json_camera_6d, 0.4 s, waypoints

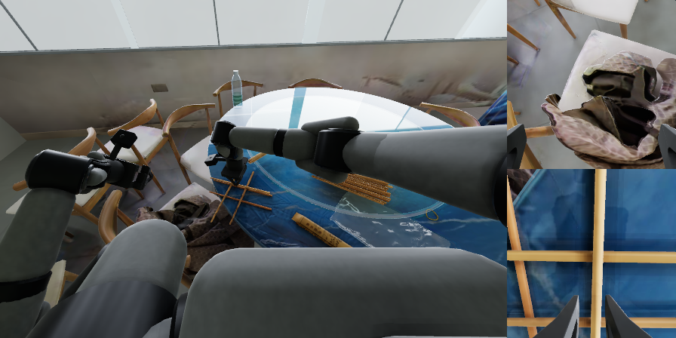R -66 49 662, -1 69 72, 30 -69 66, 17. L -361 12 525, -4 7 100, 96 27 2, 89. Base. Camera 549, 0 -70 -72
{"right": {"position": [-0.066, 0.049, 0.662], "rotation": [-0.954, -0.223, 0.198, 0.298, -0.688, 0.661], "gripper": 0.017}, "left": {"position": [-0.361, 0.012, 0.525], "rotation": [0.271, -0.959, 0.076, 0.962, 0.274, 0.023], "gripper": 0.089}, "base": [0.000, 0.000, 0.000]}

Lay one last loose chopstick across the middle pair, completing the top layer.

{"right": {"position": [-0.030, 0.020, 0.613], "rotation": [-0.948, -0.247, 0.203, 0.318, -0.675, 0.665], "gripper": 0.018}, "left": {"position": [-0.361, 0.012, 0.525], "rotation": [0.272, -0.959, 0.077, 0.961, 0.274, 0.023], "gripper": 0.089}, "base": [0.000, 0.000, 0.001]}
